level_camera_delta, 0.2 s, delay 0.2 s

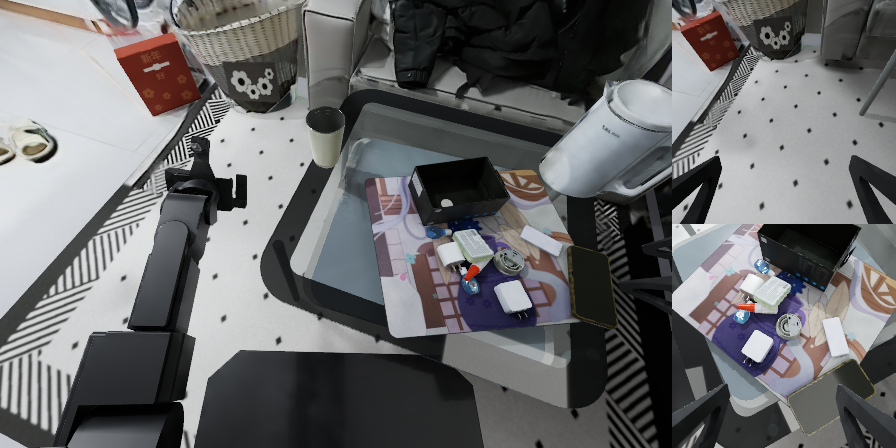R 437 387 154, -39 81 43, 74 1 67, 82. L -247 509 400, -9 54 84, 99 15 1, 99. Base. Camera 581, 1 87 49, 100 -2 0

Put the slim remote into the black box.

R500500500500500500499 B520495506
